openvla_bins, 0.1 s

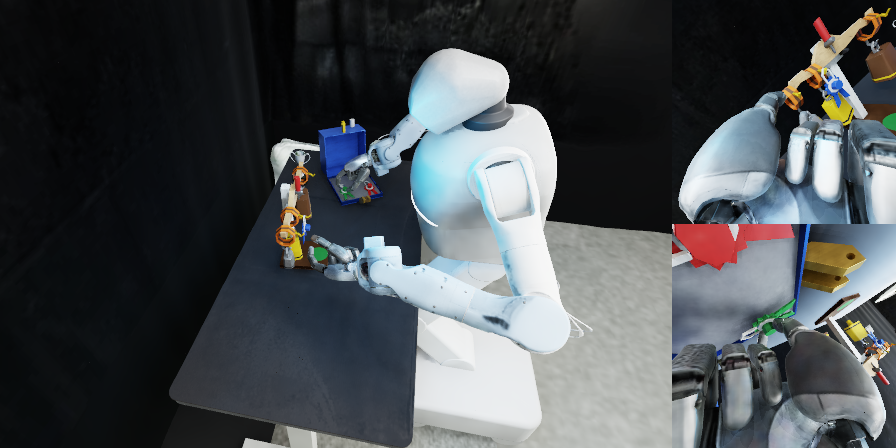R 35 -139 1549, -33 89 30, 75 44 -49, 17, tips -51 -81 195, -47 -103 195, -27 -76 98, -7 -80 92, 11 -87 83. L -55 52 1020, -61 -69 38, -17 59 79, 38, tips -50 73 198, -49 120 198, -22 76 100, -3 78 94, 16 85 83. Camera 973, 0 -74 -67

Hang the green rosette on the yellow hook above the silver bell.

128 125 125 128 128 128 0 128 128 128 128 128 128 128 128 128 128 128 128 128 128 128 128 128 128 128 128 128 107 128 128 128 128 128 128 128 128 128 128 128 128 128 128 128
